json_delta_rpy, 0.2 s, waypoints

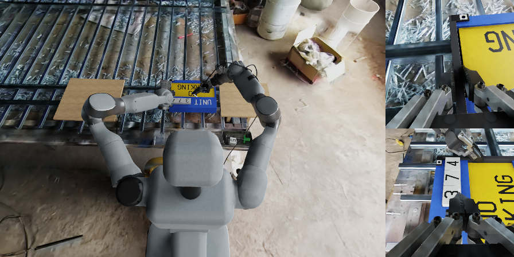R 652 -5 209, -2 76 -65, 100 3 0, 2. L 715 150 137, 70 1 -71, 1 -100 1, 12. Camera -197 8 1206, 51 -1 -86, 2 -100 3

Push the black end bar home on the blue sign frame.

{"right": {"position": {"x": 0.0, "y": 0.0, "z": -0.2}, "rotation": {"roll": 0.0, "pitch": 0.0, "yaw": 0.1}, "grip": 0.00}, "left": {"position": {"x": 0.0, "y": -0.4, "z": 0.0}, "rotation": {"roll": -0.2, "pitch": 0.0, "yaw": 0.1}, "grip": 0.08}}
